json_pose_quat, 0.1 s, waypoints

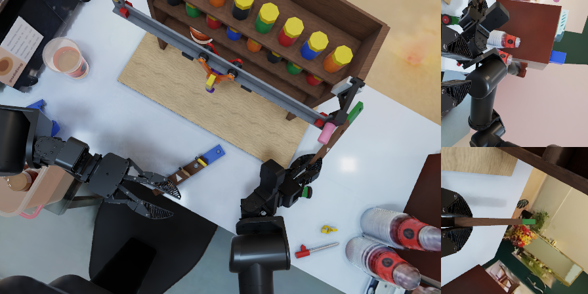R 480 -321 94, 84 -45 -29, -23 -79 57, 12. L 225 -37 256, 5 -100 -6, -98 -6 19, 28. Camera 303 -47 840, 12 -4 -99, 47 -88 9
{"right": {"position": [0.480, -0.321, 0.094], "rotation": [0.318, 0.801, 0.058, 0.504], "gripper": 0.012}, "left": {"position": [0.225, -0.037, 0.256], "rotation": [0.519, 0.574, -0.448, 0.448], "gripper": 0.028}}

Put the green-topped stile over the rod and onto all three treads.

{"right": {"position": [0.454, -0.311, 0.103], "rotation": [0.360, 0.777, 0.096, 0.508], "gripper": 0.000}, "left": {"position": [0.227, -0.048, 0.260], "rotation": [0.541, 0.589, -0.398, 0.449]}}
